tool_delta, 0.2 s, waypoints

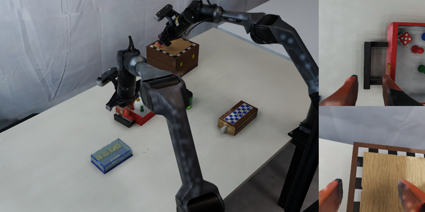R 24 715 1294, -43 76 49, 63 -14 77, 60. L -121 798 969, -13 98 14, 62 -3 78, 26. Camera 870, 0 63 78, 100 0 0

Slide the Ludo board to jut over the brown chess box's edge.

R501512500497500501501 L504498503501501501501
